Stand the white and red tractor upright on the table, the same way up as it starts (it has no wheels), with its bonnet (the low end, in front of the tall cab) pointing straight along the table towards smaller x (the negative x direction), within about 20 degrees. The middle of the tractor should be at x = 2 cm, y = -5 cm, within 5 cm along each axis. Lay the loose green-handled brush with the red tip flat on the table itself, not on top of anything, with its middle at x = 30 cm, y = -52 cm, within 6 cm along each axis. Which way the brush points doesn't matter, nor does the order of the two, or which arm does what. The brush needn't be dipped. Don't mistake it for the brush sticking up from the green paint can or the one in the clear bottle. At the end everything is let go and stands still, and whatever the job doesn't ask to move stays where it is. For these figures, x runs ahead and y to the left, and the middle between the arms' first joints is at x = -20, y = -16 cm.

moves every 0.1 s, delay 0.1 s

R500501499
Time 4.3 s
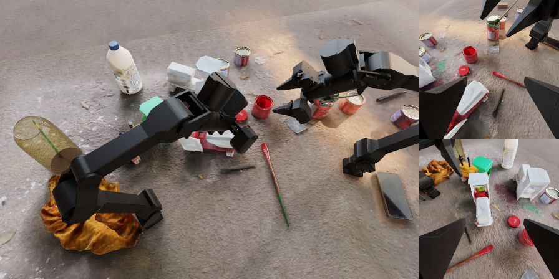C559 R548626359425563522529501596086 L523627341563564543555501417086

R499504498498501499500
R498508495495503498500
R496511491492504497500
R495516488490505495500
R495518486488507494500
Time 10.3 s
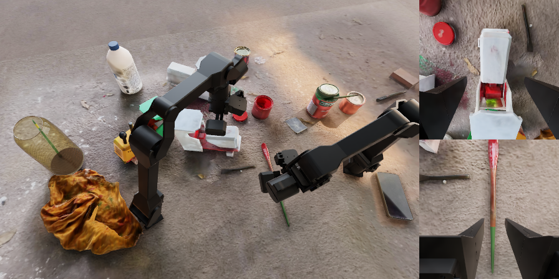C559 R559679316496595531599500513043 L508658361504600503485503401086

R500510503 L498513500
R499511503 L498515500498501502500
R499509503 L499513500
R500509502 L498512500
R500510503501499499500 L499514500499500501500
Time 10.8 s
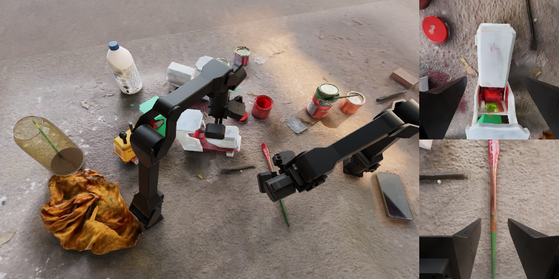C559 R559683317496595530599500513039 L507664361502600501484501401086

R500510503 L499514500
R500509503 L499512500
R500508503 L500511500
R500508502 L500510500
R500507502 L500510500
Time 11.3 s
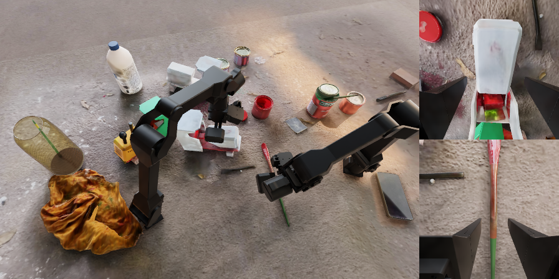C559 R559688318496595531599499514039 L507670361501600501484501401086

R499506502 L500508501
R499505502 L500508500
R500505502 L499507500
R500504502 L499507500
R501504502 L500506500
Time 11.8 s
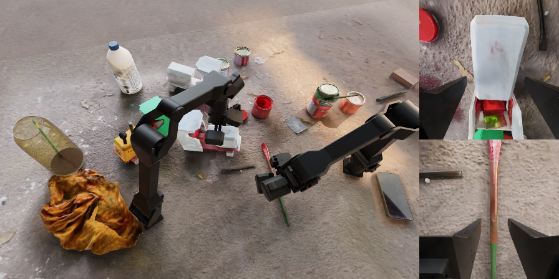C559 R559690319496595531599499514039 L507674361501600501484501401086

R500504501 L500505500
R500504501 L500505499
R500504501 L500505500
R500504501 L500505500
R499503501 L500505500
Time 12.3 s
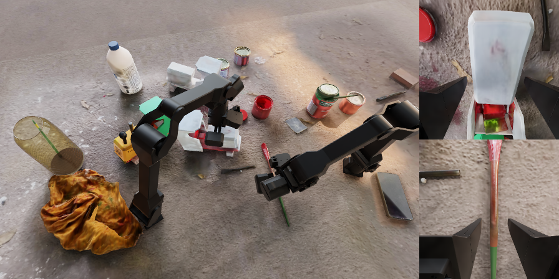C559 R559692320496595531599499514039 L507676361501600501484501401086

R500504502 L499506500
R501504502 L500506500
R500503501 L500505499
R500503501 L500504500
R499503501 L499505500
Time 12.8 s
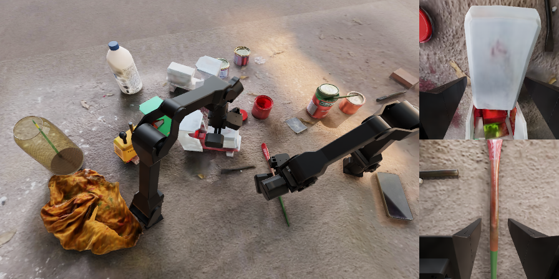C559 R559693320496595531599499514039 L507678361501600501484501401086

R500503501 L500505500
R500502501 L499502499
L499501499
hold
hold
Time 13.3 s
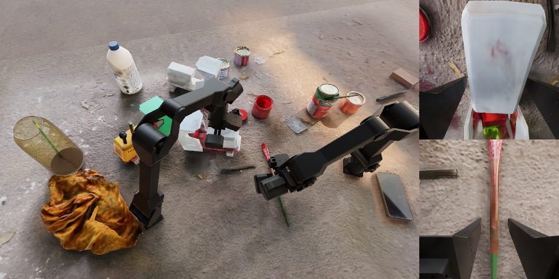C559 R559694320496595531599499514039 L506680361501600500484501401086

R500500500500500500461 L500500500499500501460
R500500500500500500461 L500500500499500500460
R500500500500500500475 L500500500500500500460
R500500500500500500490 L500500500500500500460
R500500500500500500490 L500500500500500500460
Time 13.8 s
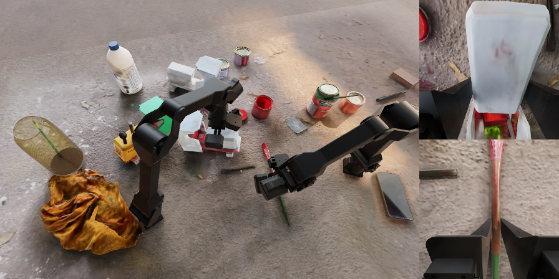C559 R559694320496595531599499514011 L506679361501600500484500401061

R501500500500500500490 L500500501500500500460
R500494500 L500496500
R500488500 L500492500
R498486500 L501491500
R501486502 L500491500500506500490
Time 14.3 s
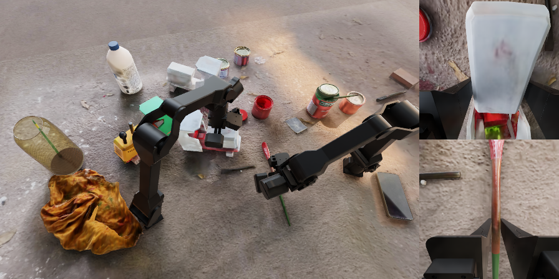C559 R559691320496595531599499514011 L506678361500600500484500401061

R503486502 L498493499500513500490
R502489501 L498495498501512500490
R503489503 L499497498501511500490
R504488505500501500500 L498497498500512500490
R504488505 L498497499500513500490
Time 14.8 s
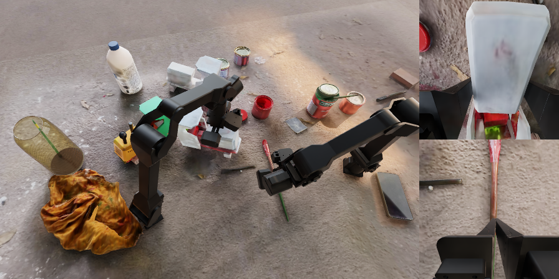C559 R560685322496595531599500514000 L506676360500600500465500406061

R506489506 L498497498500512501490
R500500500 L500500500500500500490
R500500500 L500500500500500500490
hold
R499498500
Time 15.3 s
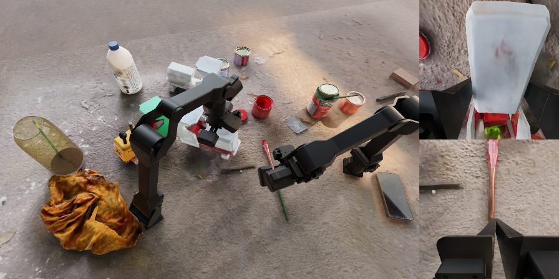C559 R560683323496595531599500514000 L505675360500600499458499409061

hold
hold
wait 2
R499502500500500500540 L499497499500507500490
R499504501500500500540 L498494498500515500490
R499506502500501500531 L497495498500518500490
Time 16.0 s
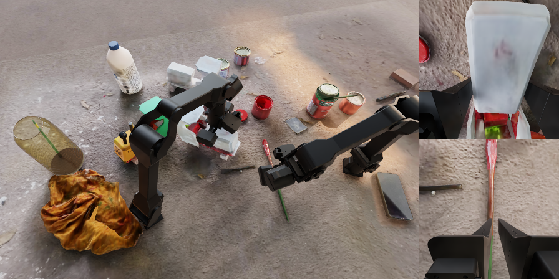C559 R560684323496595531599499513030 L505674360500600499449499414061

R498507501500501500509 L497496498501518500490
R499508501 L497498497501518501490
R499507501 L497500497500518501490
R499507502 L497502497500518501490
R500507502 L497503497500519500490
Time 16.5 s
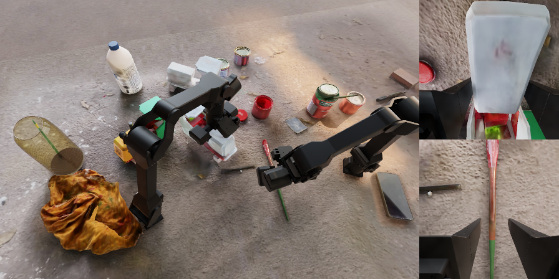C559 R560687324497595531599499512040 L504673358500600499425499434061

R500507502500501500500 L497504497500519500490
R499506502 L498504497500518500490
R499507501 L497505497500516501490
R500506502 L498504498501514501490
R500506501 L498504498501512501490
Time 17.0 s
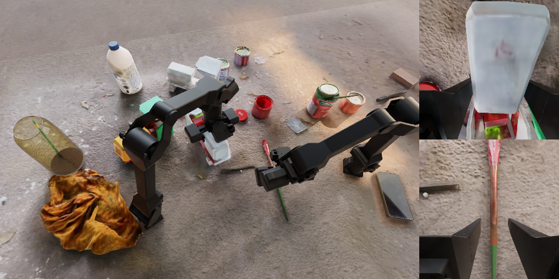C559 R559690324497595531599500512040 L502675357500600499409500459061

R500505502 L498504498500511500490
R501505502 L497504498500510500490
R501505501 L498504498500510500490
R500504501 L499503499500508500490
R500503501 L500504500500505500490
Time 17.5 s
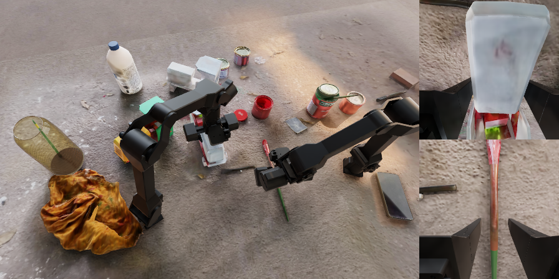C559 R559692325497595531599500512040 L501677356500600500403500475061

R500504501 L500505500
R500503501 L500506499
R500503501 L500506499
R501504501 L500505500
R500504502 L500505500
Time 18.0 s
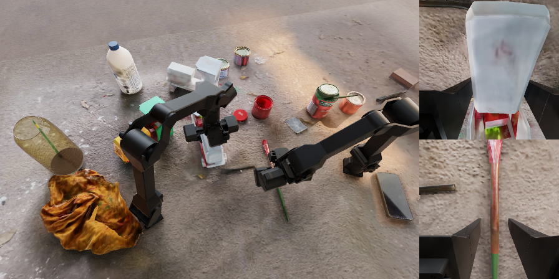C559 R559693325497595531599500512040 L501679356500600500403500476061

R500503501 L500503500
L500502499
hold
hold
hold
R501500500500500500460 L499501500500500501527
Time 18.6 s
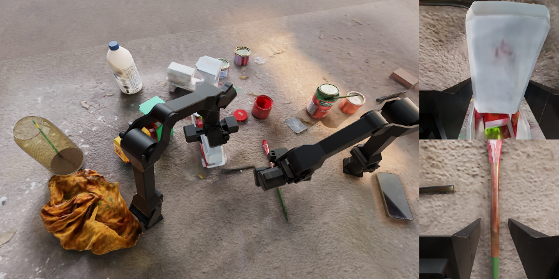C559 R559694326497595531599500512040 L501679356500600500403500476061

R500500500500500500460 L500501500499500500527
R500500501500500500476 L500501499499500500525
R500500500500500500490 L500500500500500500505
R500500500500500500490
R500499500500500500490
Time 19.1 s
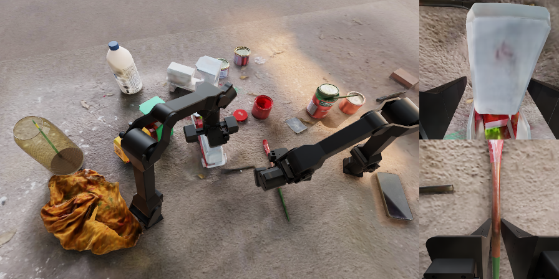C559 R559694326497595531599499512011 L501679356500600499403500476086

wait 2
R500494500 L500498500
R500488501 L500495500
R500485500 L500494500
R501487501 L500495500
R502488502 L500495500
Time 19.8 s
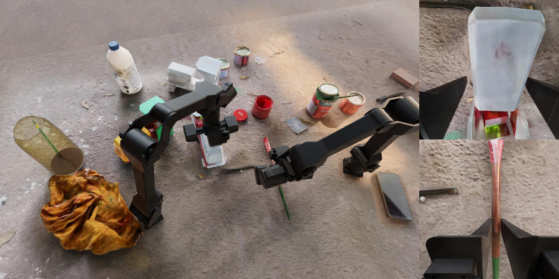C559 R559689326497595531599499512011 L501678356500600499403500476086

R504487503 L500495500
R505486504 L500495500
R505487505 L500495500
R505489506500501500490 L500495499
R507489506 L500494500
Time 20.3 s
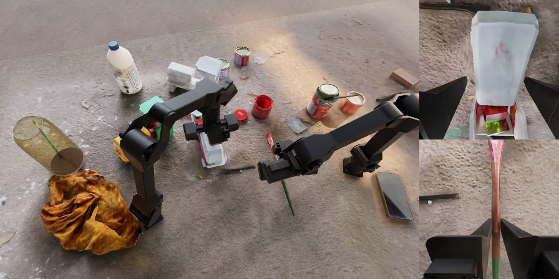C559 R561684328497595531599499511011 L501676356500600499403500476086

R508489507 L499495500
R508490507 L500495500
R508492508500501499490 L500495499
R509492508 L500495499
R510493509 L500495500
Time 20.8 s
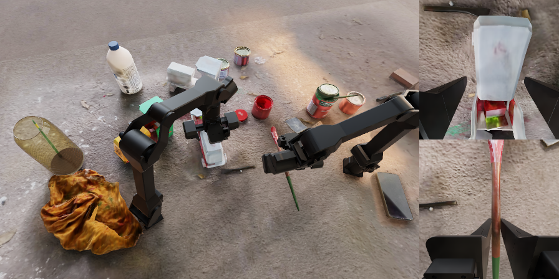C559 R565678332498595531600499510011 L501673356500600499403500476086

R508494507 L501495500
R509494507 L500495499
R510494508 L499495500
R510494509500501499490 L500493500
R508495508 L500495499
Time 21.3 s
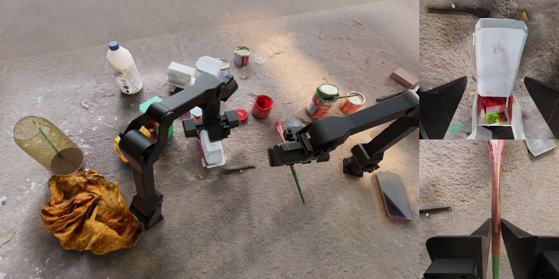C559 R569675336498595531600499509011 L501670356500600499403500476086

R508494508 L500495499
R509493508 L499495500
R510493508 L500495500
R510494508 L500496500
R506497505 L500497499
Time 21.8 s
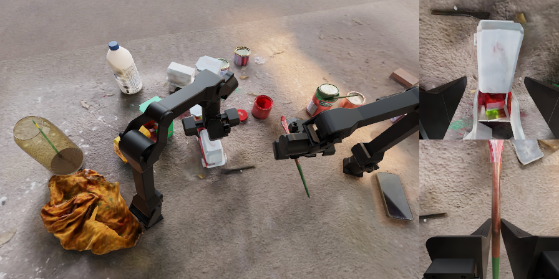C559 R573672340498595531600499509011 L501668356500600499403500476086

R505497505500501500490 L499497500
R506496506 L500497500
R507495506 L500496500
R506496505 L500496500
R506497505 L500497499
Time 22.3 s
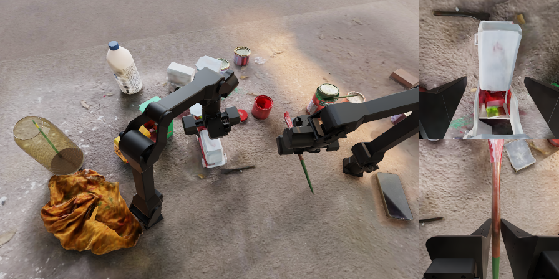C559 R576670343498595531600499508011 L501666356500600499403500476086

R505497504 L500498500
R505497504 L500498500
R505498504 L500498500
R504498503500501499490 L500498500
R503497503 L500498500
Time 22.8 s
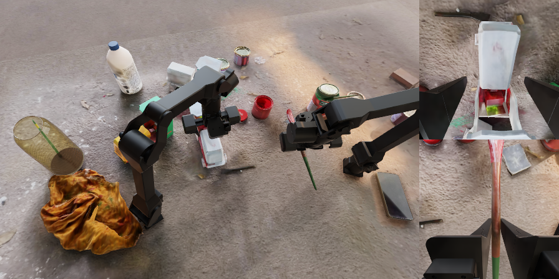C559 R578669345499595531600499507011 L501665356500600499403500476086

R503497503 L500498500
R503498503 L500498499
R503498502 L500498500
R504498503 L500498500
R503498503 L500498500
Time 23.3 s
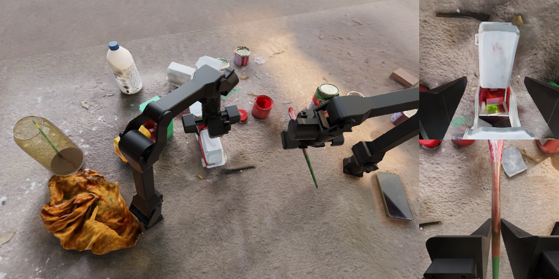C559 R579667346499595531600499507010 L501664356500600499403500476086

R504498503
R503498502 L500498500
R504498502
R503499502 L500499500
R502499501
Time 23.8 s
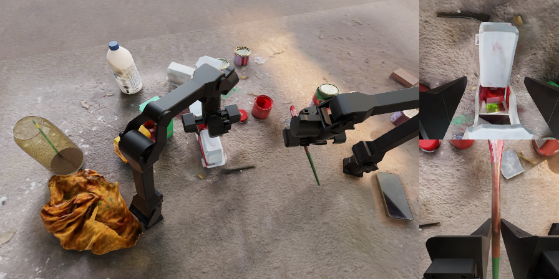C559 R581666347499595531600499507010 L501664356500600499403500476086

hold
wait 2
R498500502
R493500507
R488499515499501500490
R482498525498501500490
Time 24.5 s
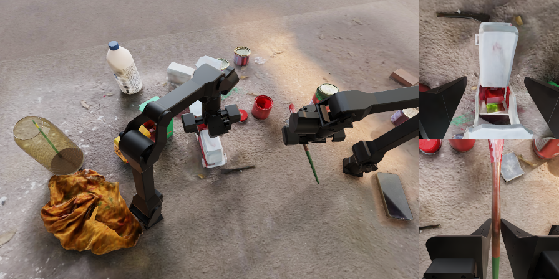C559 R579666350500595530600498506010 L501664356500600499403500476086

R478498535498501499490
R476498545498501500490
R478500556
R483502567498501501490
R490503577
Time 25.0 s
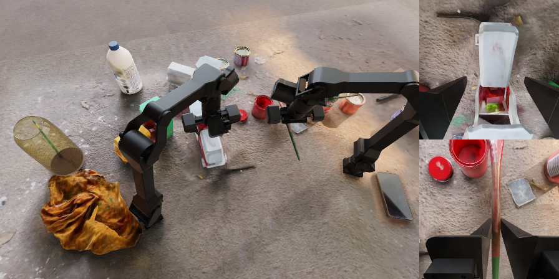C559 R568666375500596527600499505010 L501664356500600499403500476086

R498505584500501501490
R508507588
R519509590502501501490
R530511587503501500490
R538512581503501500490
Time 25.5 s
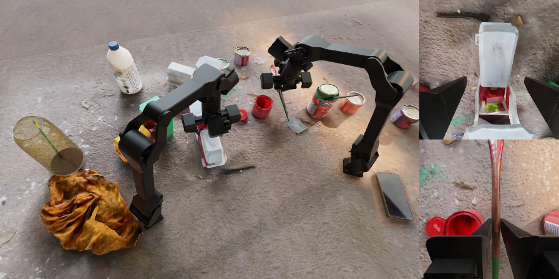C559 R574671419498596528600501503010 L501664356500600499403500476086

R543511573503500500490
R543510562503500499490
R539509549503500499490
R531507534
R520504520
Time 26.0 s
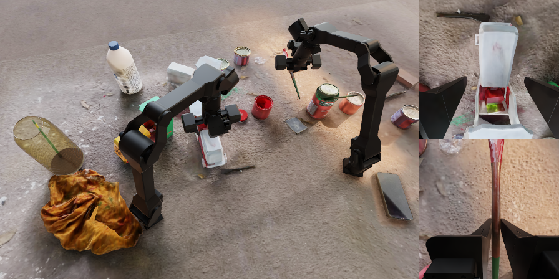C559 R595676447499595532600500502010 L501664356500600499403500476086

R507502508
hold
hold
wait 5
R500506500501501500490
R500512499
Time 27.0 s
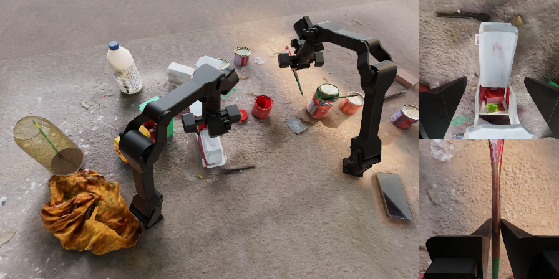C559 R596677449499595532600500503010 L501664356500600499403500476086

R500515499
R501513500
R501514500
R501513500
R501511500
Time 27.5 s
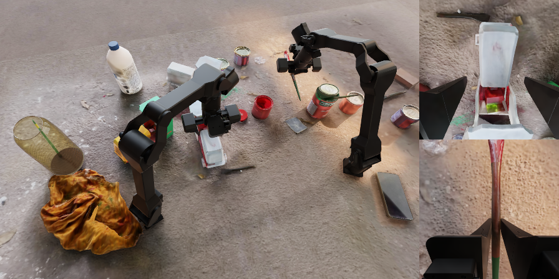C559 R596684449499595532600501502010 L501664356500600499403500476086

R501509500
R500509500
R500509500
R501507499
R501506500
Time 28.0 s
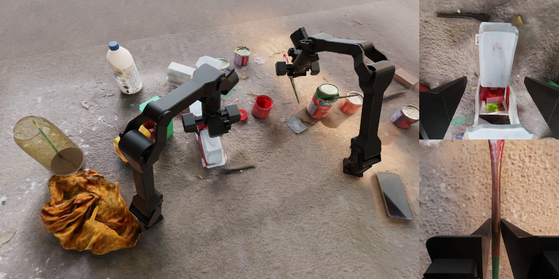C559 R596688449499595532600501502010 L501664356500600499403500476086

R500506500
R500505500
R501505500
R500505500
R501505500
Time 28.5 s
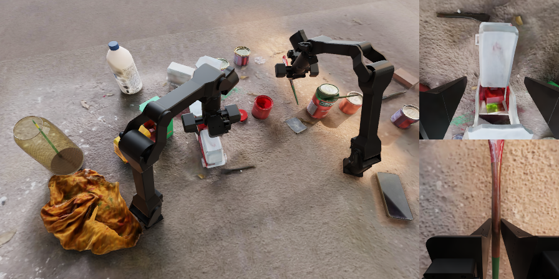C559 R596691449499595533600501502010 L501664356500600499403500476086

R501505500
R501505500
R501505499
R501505499
R500505500
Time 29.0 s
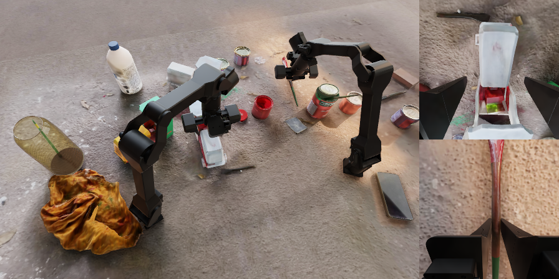C559 R596693448499595532600501502010 L501664356500600499403500476086

R500506500
R501505499
R501503500
hold
hold
